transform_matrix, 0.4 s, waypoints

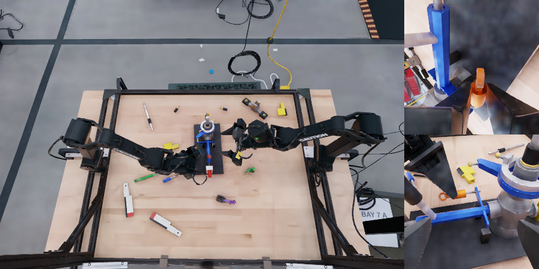R 67 -63 109, 14 87 -48, 98 -17 -2, 78. L 44 43 59, 53 -55 -65, -12 71 -70, 13. Camera -300 -2 1023, 40 2 -92, 1 -100 -2
right matrix: 0.103 0.985 0.139 0.067 0.469 -0.172 0.866 -0.063 0.877 -0.024 -0.480 0.109; gripper: 0.078
left matrix: -0.841 -0.124 0.527 0.044 -0.447 0.708 -0.547 0.043 -0.305 -0.695 -0.651 0.059; gripper: 0.013

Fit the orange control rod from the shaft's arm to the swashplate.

right matrix: 0.100 0.984 0.146 0.067 0.468 -0.176 0.866 -0.063 0.878 -0.018 -0.478 0.109; gripper: 0.079
left matrix: -0.815 -0.292 0.500 0.044 -0.563 0.603 -0.566 0.040 -0.136 -0.743 -0.656 0.063; gripper: 0.000
